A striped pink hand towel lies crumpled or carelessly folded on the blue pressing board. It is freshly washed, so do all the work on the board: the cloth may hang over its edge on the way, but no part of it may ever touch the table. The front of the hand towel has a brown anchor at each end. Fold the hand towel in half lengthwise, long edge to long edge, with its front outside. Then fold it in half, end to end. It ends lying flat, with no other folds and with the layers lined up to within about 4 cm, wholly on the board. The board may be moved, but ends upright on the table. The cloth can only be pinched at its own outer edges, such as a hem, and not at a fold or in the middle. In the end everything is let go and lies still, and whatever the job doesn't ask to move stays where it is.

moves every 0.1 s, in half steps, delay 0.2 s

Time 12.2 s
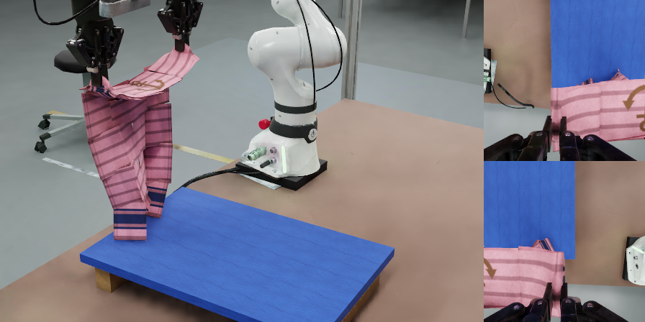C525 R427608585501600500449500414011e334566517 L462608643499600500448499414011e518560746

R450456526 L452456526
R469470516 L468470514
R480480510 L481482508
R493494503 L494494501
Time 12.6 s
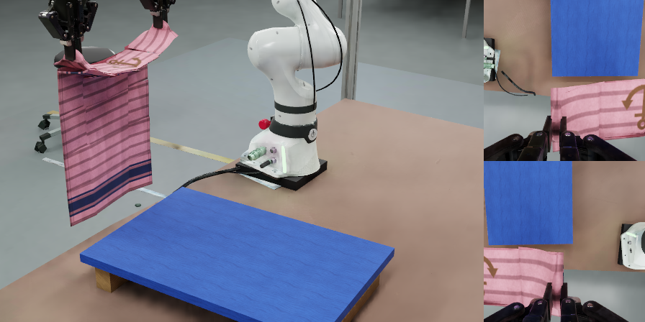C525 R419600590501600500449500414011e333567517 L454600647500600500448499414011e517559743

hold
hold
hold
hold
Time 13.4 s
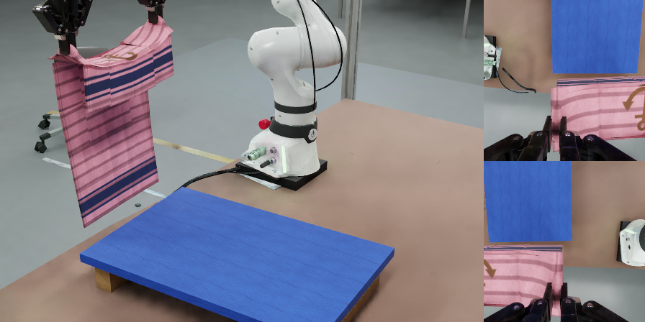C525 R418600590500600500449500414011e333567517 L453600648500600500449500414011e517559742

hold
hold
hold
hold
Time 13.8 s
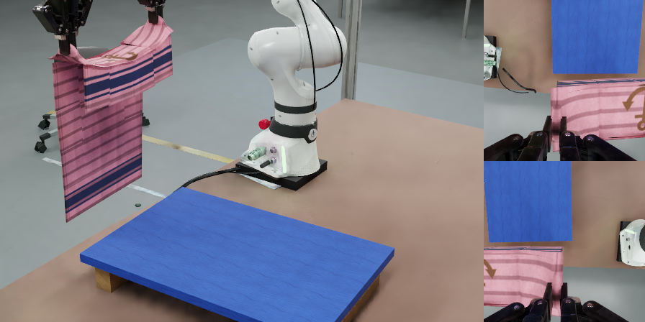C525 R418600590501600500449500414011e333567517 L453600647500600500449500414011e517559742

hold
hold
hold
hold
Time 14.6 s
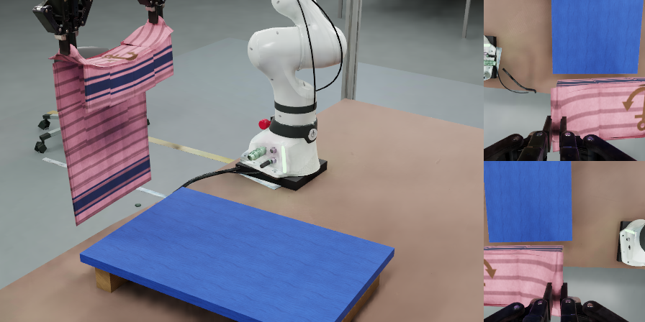C525 R418600590501600500449500414011e333567517 L453600647500600500449500414011e517559742

hold
hold
hold
hold
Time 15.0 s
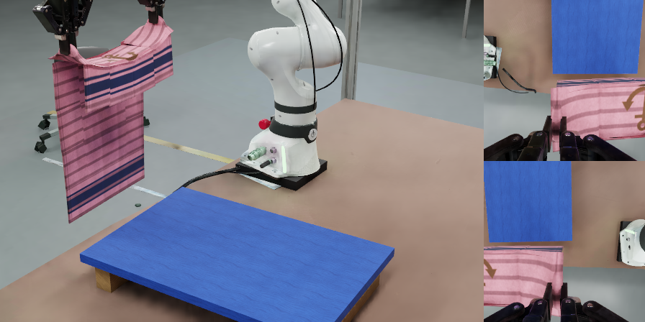C525 R418600590501600500449500414011e333567517 L453600647500600500449500414011e517559742

hold
hold
hold
hold
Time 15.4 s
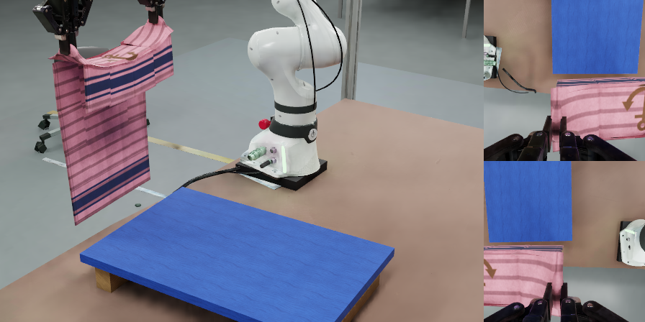C525 R418600590501600500449500414011e333567517 L453600647500600500449500414011e517559742

hold
hold
hold
hold
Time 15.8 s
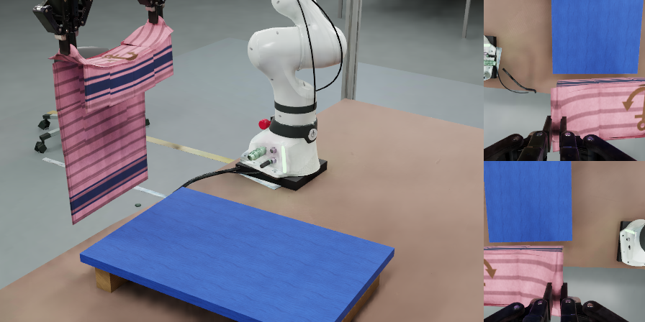C525 R418600590501600500449500414011e333567517 L453600647500600500449500414011e517559742

hold
hold
hold
hold
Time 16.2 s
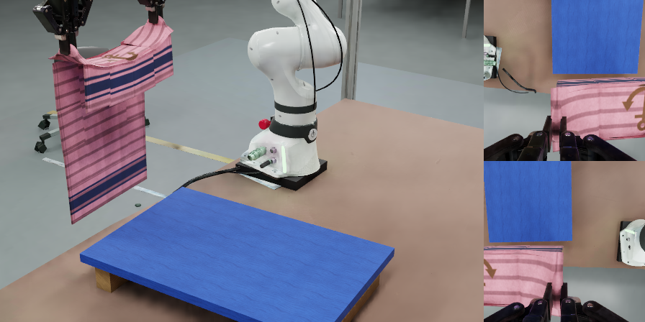C525 R418600590501600500449500414011e333567517 L453600647500600500449500414011e517559742

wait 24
R500508500 L500508500
R502516500 L502516500
R504536497 L504538497
R506550497 L504552497
R520556488 L520556488
R535554481 L535550479
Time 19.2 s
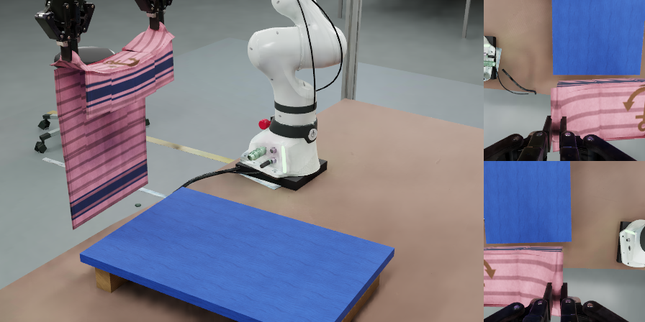C525 R419606589500600499448499414011e332567517 L454606647501600501449501414011e517559743

R564536463 L566534461
R584522449 L582522452
R600516440 L600516440
R606520437 L604520439
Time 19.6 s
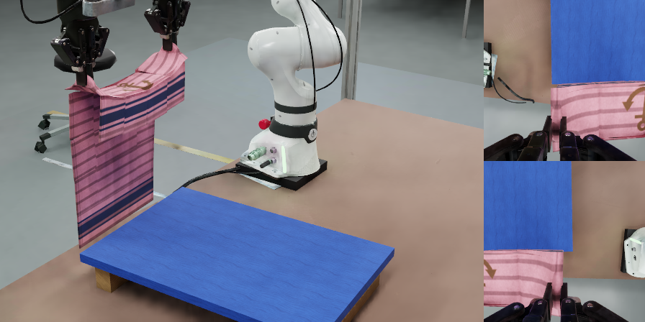C525 R433614581500600499448500414011e335566518 L468614638500600501449501414011e517559744

R606536437 L606538437
R604546437 L604548435
R602564440 L602564436
R602570440 L600568438
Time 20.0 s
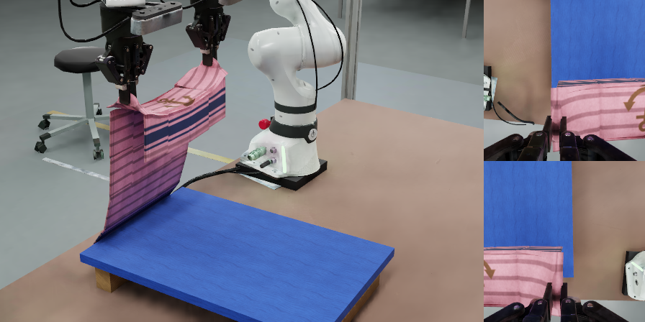C525 R452621569500600499448500414011e345561520 L488621626500600501449501414011e518558741

R599576442 L598576440
R597578443 L595580441
R593582443 L593584443
R593586443 L591586444
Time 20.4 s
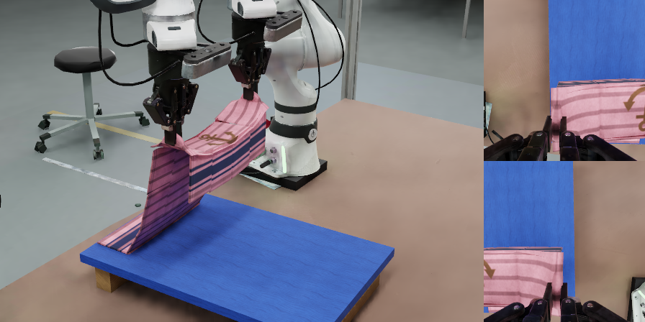C525 R476638555500600500448500414011e362556521 L511638612500600501449501414011e521555730

R593588445 L591586444
R593586445 L593588441
R592578448 L591582444
R590572448 L589574444
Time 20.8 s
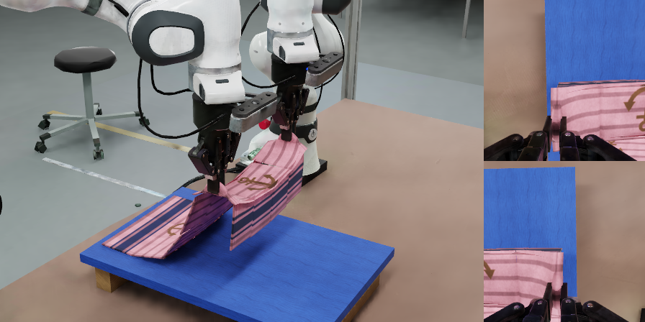C525 R493655544500600500448500414011e380554518 L528655602500600501449500414011e525554717

R586560451 L584558447
R584554451 L580552450
R564546463 L562546462
R548546474 L545546471
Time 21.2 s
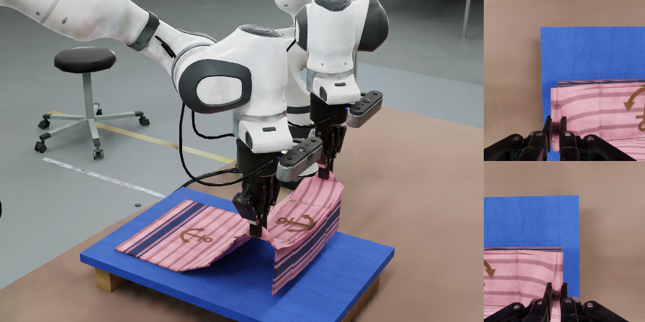C525 R512670532500600500449500414011e402557511 L548670590500600501449500414011e535555700

R513544495 L512544489
R493542507 L492544502
R470540522 L469542516
R461538528 L457538522
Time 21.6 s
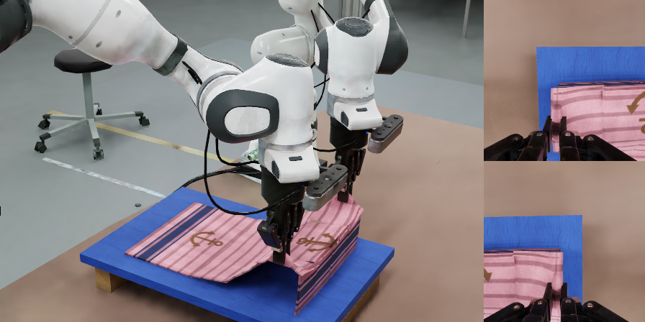C525 R515678531500600500449500414011e409560509 L550678588499600501449500414011e539557694

R455538529 L454538527
R456538527 L458536526
R462542524 L464540523
R466544523 L465546519
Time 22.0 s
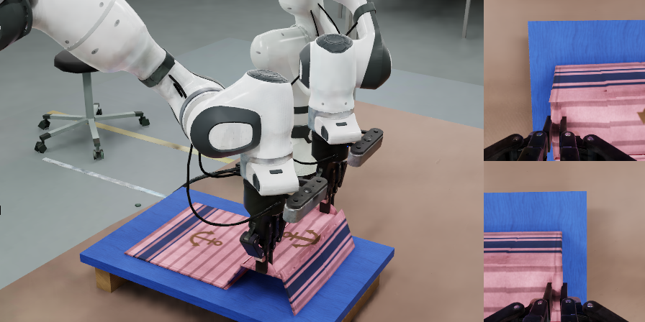C525 R507686537500600500449500414011e408559510 L541687593500600501449500414011e538557693

R473542519 L472546514
R481540516 L478542510
R489528508 L489524506
R495518505 L493516503
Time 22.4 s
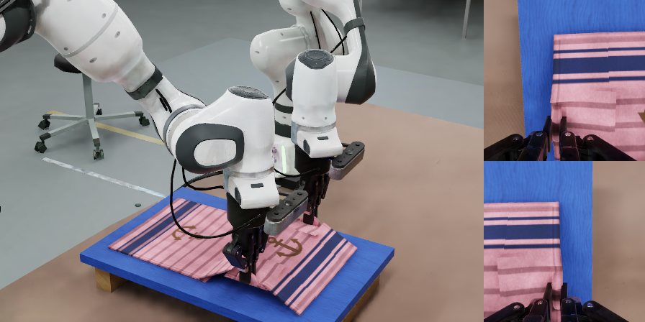C525 R501695541500600500449500414011e409560511 L534696596500600501449500414011e538558691

R498506502500500500520 L498506500498500500521
R498502500500500500520 L500502500498500500521
R500500498500502500520 L502500502500500500520
R500500498500502500510 L502498502500500500511
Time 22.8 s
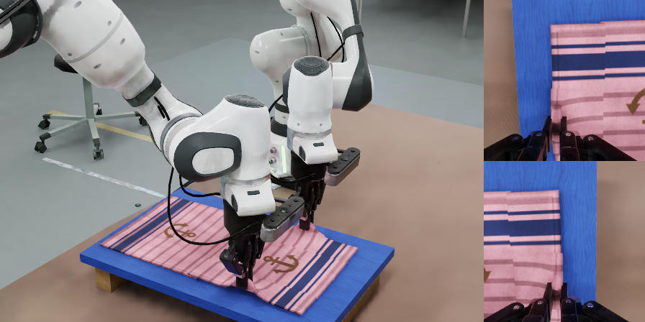C525 R500697542500600500449500414021e411560511 L533697596500600500449500414021e538558689

hold
hold
hold
hold
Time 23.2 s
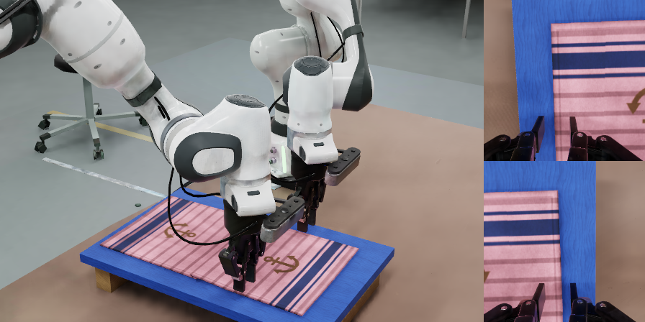C525 R501697542500600500448500414031e411560511 L534697596500600500449500414032e538558689

hold
R500490500 L500492500
R500480500 L500482500
R489462506 L498462490
R478452514 L496450478
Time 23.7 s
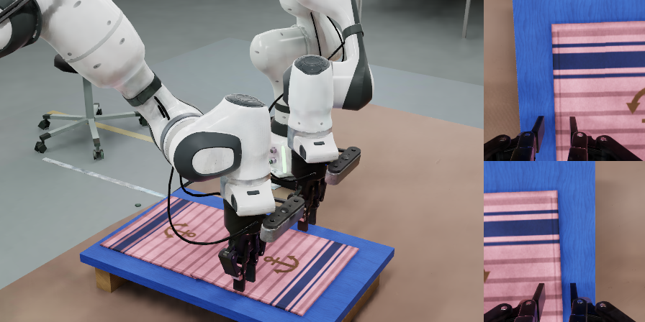C525 R501696542500600500448500415031e408559512 L534696596500600500449499414032e537558690

R451450532 L492446447
R431454542 L489452423
R411468554 L485466393
R405476557 L482478377
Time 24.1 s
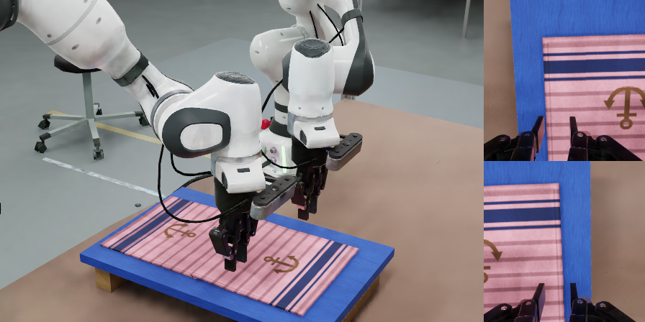C525 R490685549500600500448500415031e395556516 L532684584499600499448499414032e538560686

R412490552 L475490370
R425494545 L471496373500500500500
R440502536 L466506374
R445506533 L464512375498500500500
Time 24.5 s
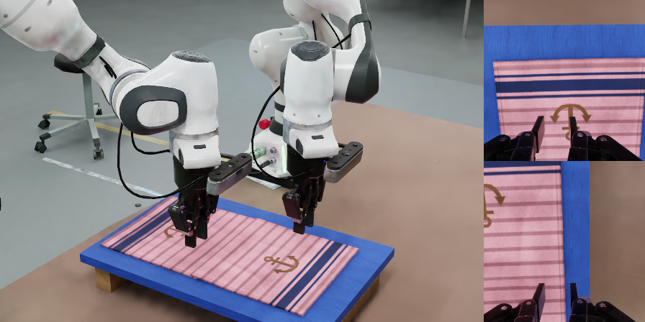C525 R474683559500600500448500414031e381554520 L527682561499600499448498415032e541569671

R452508528 L466512386
R460506524 L469510400500498500500
R474504515 L481504432
R483502509 L489504455
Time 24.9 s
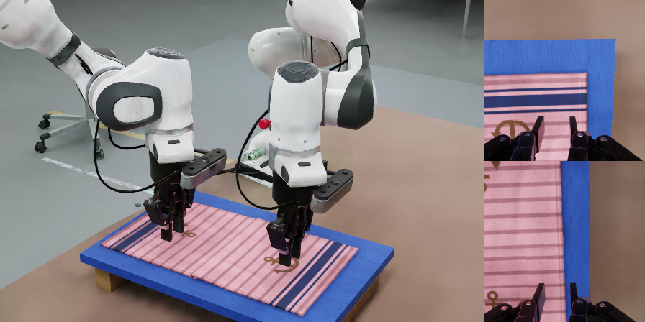C525 R464684565500600500448500414031e374554521 L519684538497600497448496415032e541583655

R494502503 L499502482
L503500493
hold
hold
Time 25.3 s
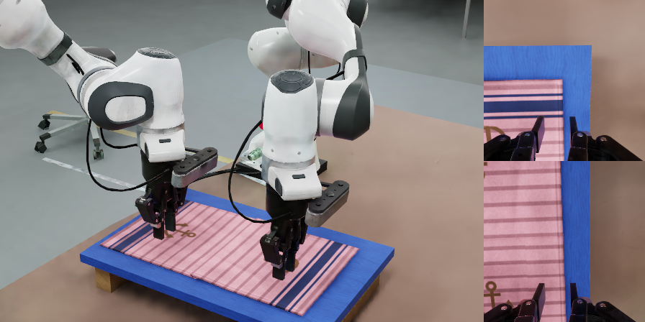C525 R462684566500600500448500414031e371554522 L518684532497600498448497414032e539590649

hold
R493504503 L502504500
R483506509 L500508500
R463514521 L500516498
R449520530 L500522498
R432528538500498498500 L499528496
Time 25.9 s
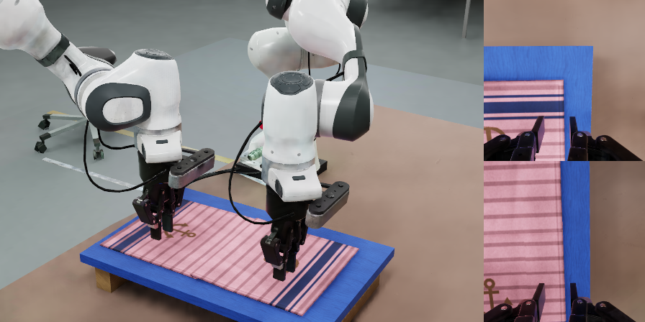C525 R457686569500600500448500414031e369555522 L518686532498600498448497414032e539591649

R426532541 L497530496
R426532541 L497530496498498500500
R430532540 L500530498
R449534530 L502534498
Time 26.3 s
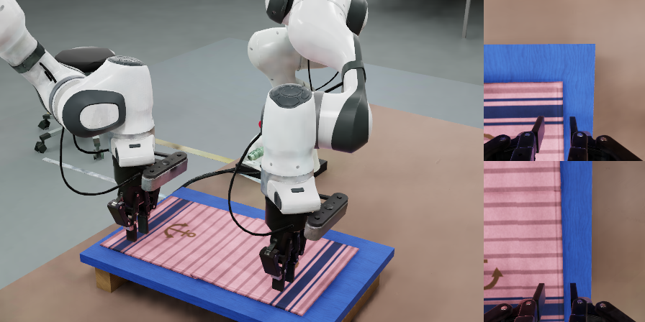C525 R441693578500600499449500414031e366555523 L517693532498600498449497414032e539593647

R460538526 L500536498502500498500
R482538514 L499536496504500497500
R495534507 L499530496
R502524500 L502520498502500498500
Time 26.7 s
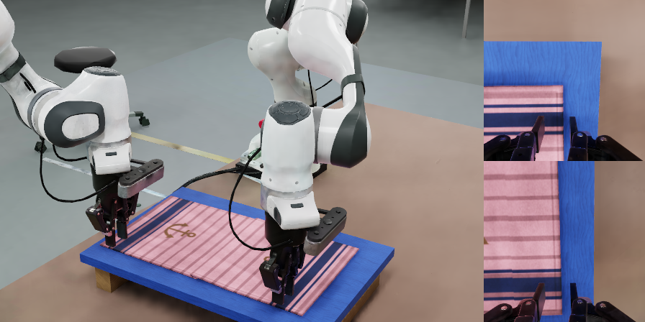C525 R434700582500600500449500414031e368555524 L517700532499600499449498414032e539596646

R500516502 L502512500
R500506502 L500508500
R500506500 L500508500
R500506500500498502468 L500508498502498500468
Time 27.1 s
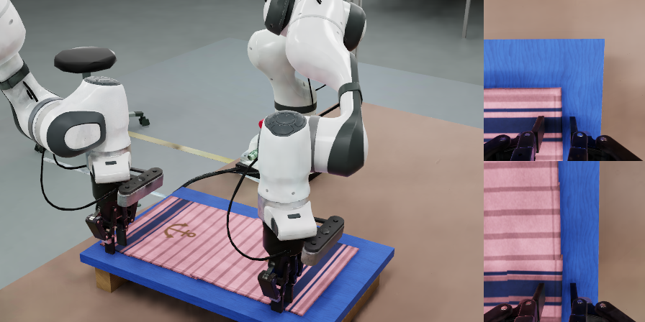C525 R434702582501600500449500414031e372555525 L517702532500600499449499414032e538598645

R500506500500498502468 L500508498502498500468
R497506496500500502472 L500508498500500500472
R495508493498500502481 L498510498498500502481
R497508496500500500488 L502510500500500500488
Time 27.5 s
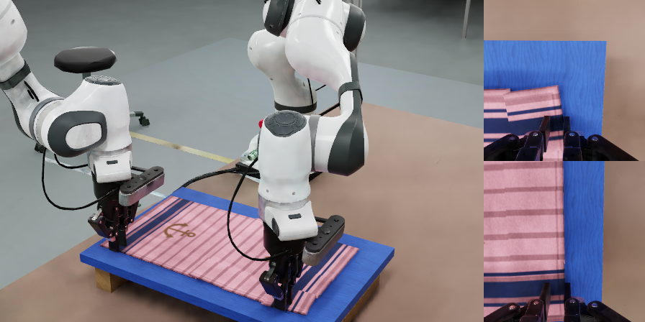C525 R435702582500600500449500414012e373555525 L517701532500600500449500414012e538598645

R497506496500500500488 L502508500500500500488
R497508496500500500488 L502508500500500500488
R497506496 L502508500
R495506497 L502508500
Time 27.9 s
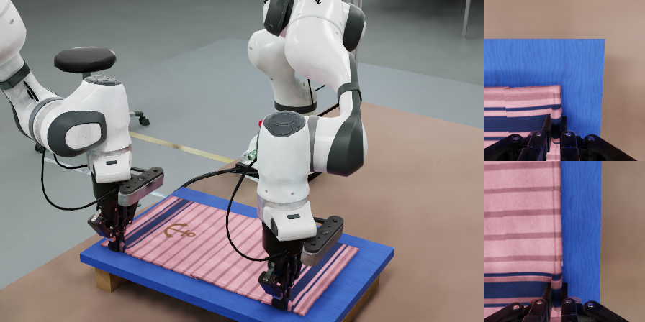C525 R435702582501600500449501414012e371555525 L517701532500600500449500414012e538598645

R495506497 L502508500
R495506497 L502508500
R495506497 L502508500
R495506497 L502508500
R495506497 L502508500
R495506497 L502508500
R495496495 L502498498
R497484494 L503486495498500502490
R496452491 L504454491494500503490
R497426493498498502490 L504428489491500506490
R492400489 L504400487487502509490
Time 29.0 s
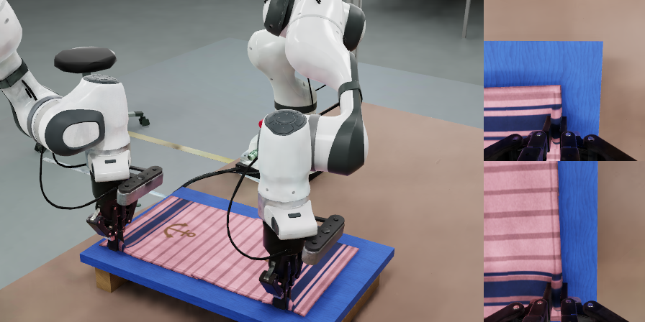C525 R435698581501600500449501414012e365556523 L518698530499600498450498414012e538596646

R493388485497500505490 L505392483486502511490
R495374476 L509380472480500514490
R493368473495500505490 L510374468477500517490
R492366467493500503490 L509374464475502517490
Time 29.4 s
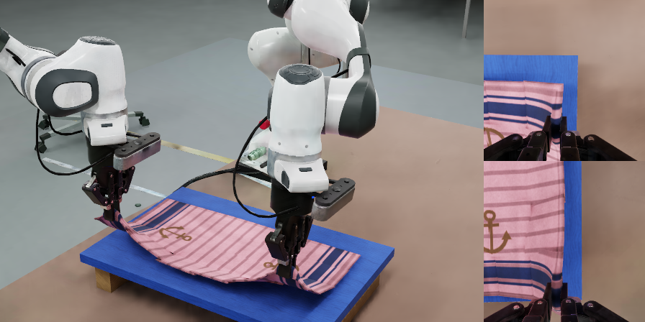C525 R434675579499600499449499414012e346560516 L519675525492599487450485415012e541587651

R492366467493500505490 L509374462473502517490
R489376463495500505490 L500386457471502518490
R484390458495500505490 L494396458471502520490
R477412456493500503490 L483418456473502519490
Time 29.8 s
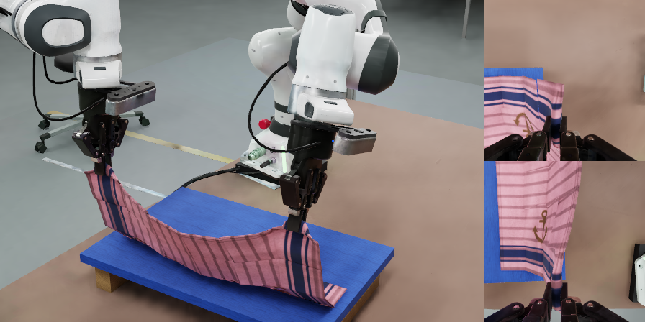C525 R432648572497600495448494415012e334565511 L521647516481592467453461421012e544580657

R471422455493500503490 L477428454471502520490
R470430451493500505490 L470432451471500518490
R470430449493498505490 L472434450469500518490
R473448456493498505490 L476452458476502515490
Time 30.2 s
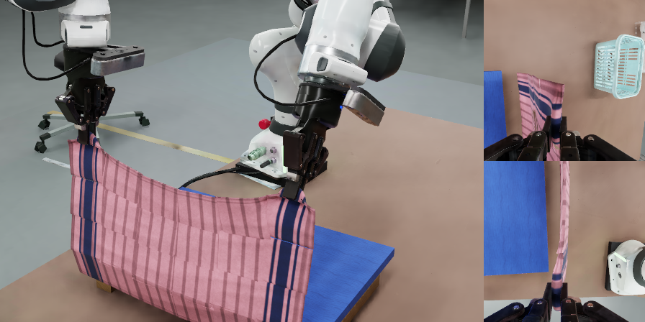C525 R427631563494599490448489415012e329569508 L517631506469580448459440432012e546579659

R477466464493500503490 L479470463480502514490
R487506474491500504490 L487506474493500507490
R493530483491500506490 L493530485500500500490
R508554509491500506490 L508550511513500491490
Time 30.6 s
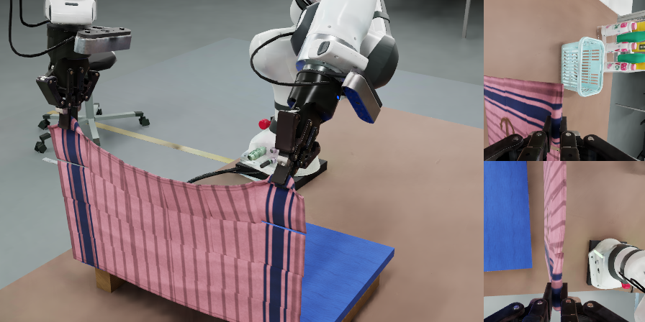C525 R422624556491599485449483416012e328570508 L513625499462569438465428441012e547580658

R522558530493500503490 L522554528520500488490
R541546563494500503490 L541544563527500483490
R552532580494500503490 L552528582531498480490
R562516600495500505490 L563516604535498479490
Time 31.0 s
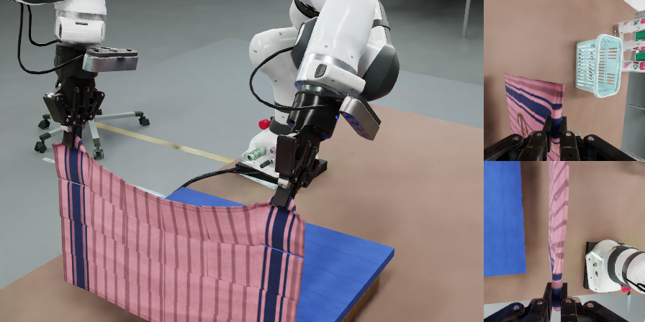C525 R425636561489597480450477417012e335566512 L516636505468580449459439432012e546580658

R567512607495500505490 L566514611535500479490
R569518607494500503490 L568524609525500483490
R567526603493500503490 L563532606518500488490
R564542600491500504490 L561546604507500497490
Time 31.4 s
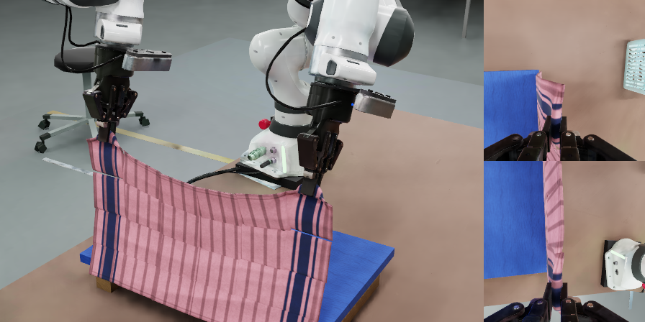C525 R438640583486596477451473417012e361557521 L530640527481593469452464420012e546571668

R566548599489502504490 L560554600498500502490
R566556597491502504490 L558562599491500504490
R564558598493500503490 L552562600489500506490
R561558594494500501490 L551562596487500507490
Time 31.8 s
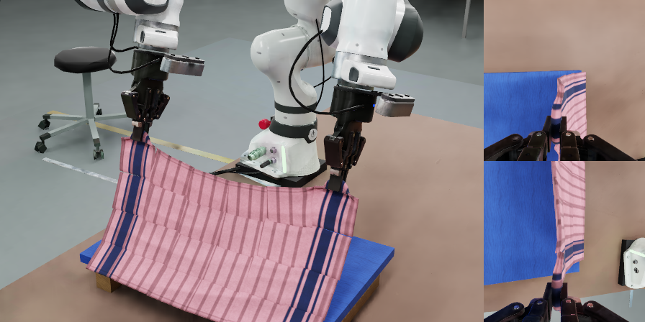C525 R451651604482594472451467419012e396560528 L543651548482594471452466419012e544562682

R561556594 L555562597489500506490
R551548576 L542556580493500503490
R542544559500500498490 L532546559
R514524511505500495490 L504526511504500497490
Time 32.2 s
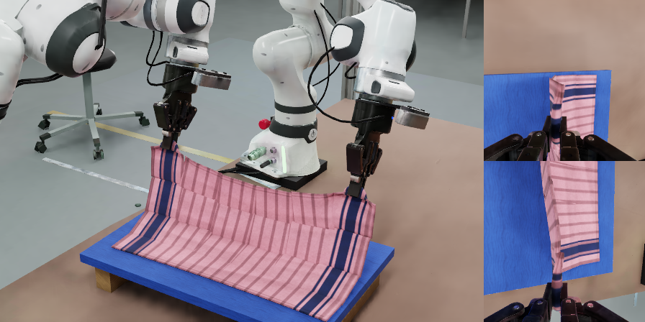C525 R462664623481594470452465420012e422573536 L554664567478591465453459422012e541557693

R493510477509500494490 L488514480509500494490
R464496431513500491490 L461496436516500489490
R451492414515500491490 L454492417524500487490
R445502405516500489490 L450498408526500485490
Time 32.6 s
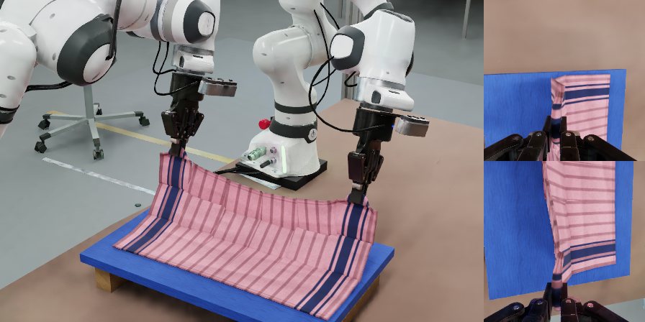C525 R460667618486596477451473418012e414569533 L550667563483595472451467419012e543560687

R448512408518500488490 L452508411526500485490
R453530413520500488490 L454528419522498486490
R455540417520500488490 L454536421520498488490
R460552430518500488490 L462550430515500491490
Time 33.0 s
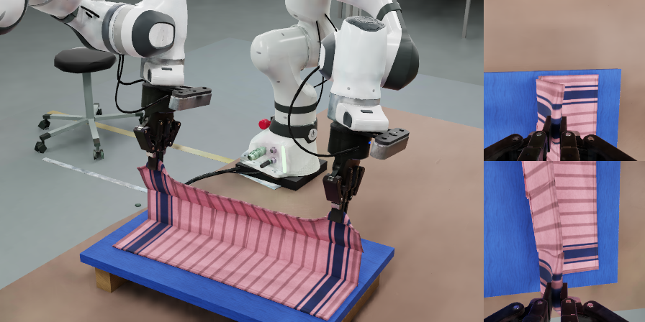C525 R450670600494599489449487415012e384557525 L539671546493599489449487415012e546571669

R466560437515500491490 L466558437513500491490
R476568450511500496490 L472564448507498495490
R482568459509500496490 L473562456
R486562472506498499490 L484560469
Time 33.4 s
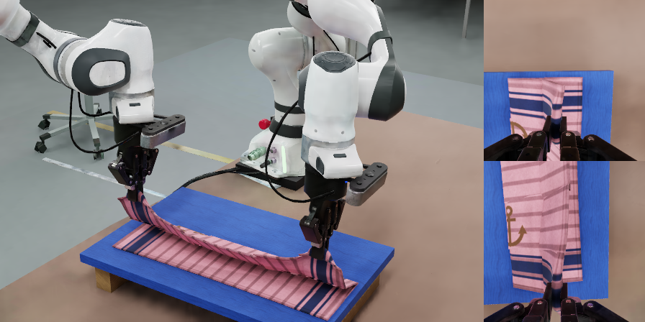C525 R443681588499600497448497415012e364556526 L532682535497600496448495414012e545584655

R488560478 L489556476498500500490
R493550487 L488546482496500501490
R498544488 L491540485
R498528492 L496526491498500500490
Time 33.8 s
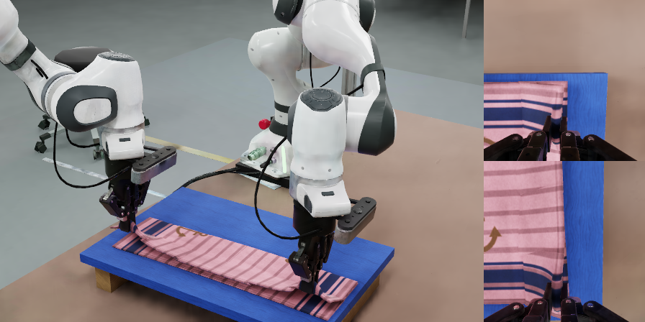C525 R441694582499600500449500414012e366556525 L528695530497600495449494414012e543593647

R499518494 L497518493
R500506498500500498520 L499504496498500500520
R500502500500500498520 L500500498498500500520
R500500502500500500519 L502498500498500500520
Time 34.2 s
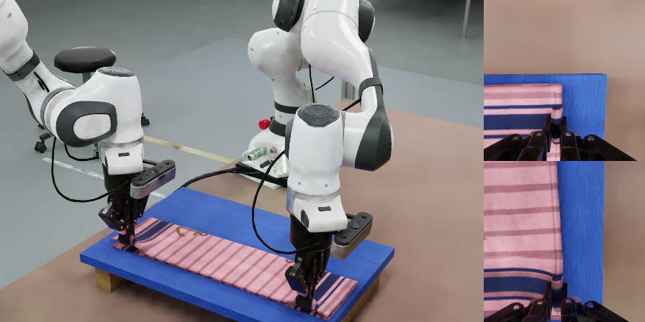C525 R440698581500600500449500414017e370555526 L528698528496600494449493415017e543596646

R502500500500500500510 L502500502500500500510
R502500500 L500498500
hold
hold
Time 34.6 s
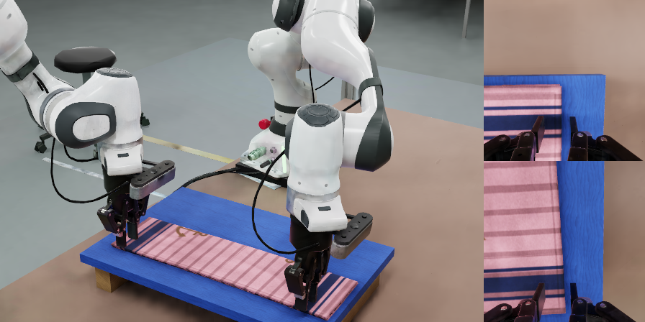C525 R440698581500600500448500414031e370555526 L528698528496600494449493415032e543595646

hold
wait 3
R500490500 L500492500
R500480500 L500484502
R497454496 L503466504500502500500
